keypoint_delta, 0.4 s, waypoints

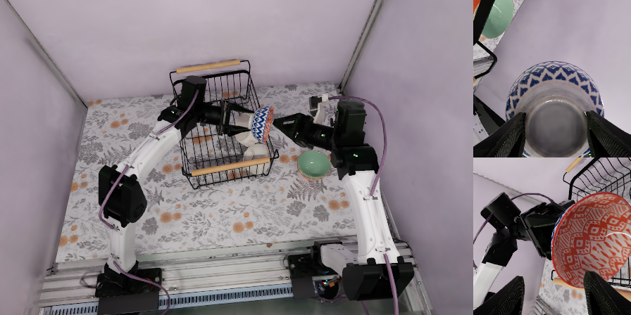R 111 637 450, -80 30 52, 47 85 24, 46. L 24 706 520, 97 26 1, 18 -71 68, 49. Camera 1000, -1 87 49, 100 2 0

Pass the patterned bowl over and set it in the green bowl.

R461517530498497500503504502 L500500500492531471508469529
